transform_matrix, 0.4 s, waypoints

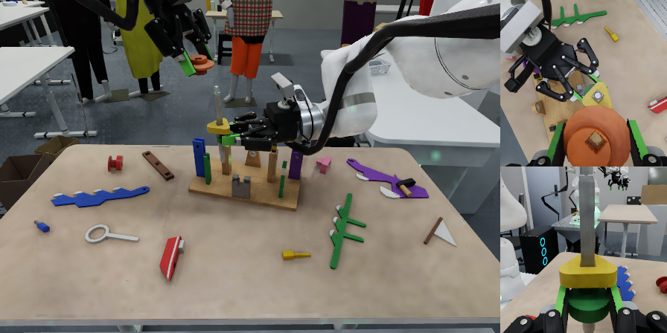R 467 45 232, -27 96 0, 96 27 3, 40. L 484 91 379, -23 -44 -87, -88 48 -1, 60. Camera -75 5 557, 79 -3 -61, -2 -100 2
right matrix: -0.029 0.964 -0.266 0.467 -0.005 0.266 0.964 0.045 1.000 0.029 -0.003 0.232; gripper: 0.040
left matrix: -0.421 -0.878 -0.229 0.484 -0.759 0.479 -0.441 0.091 0.497 -0.012 -0.868 0.379; gripper: 0.060

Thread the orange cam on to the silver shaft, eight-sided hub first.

right gripper: 0.000
left matrix: -0.427 -0.874 -0.231 0.480 -0.752 0.485 -0.447 0.084 0.503 -0.017 -0.864 0.372; gripper: 0.020
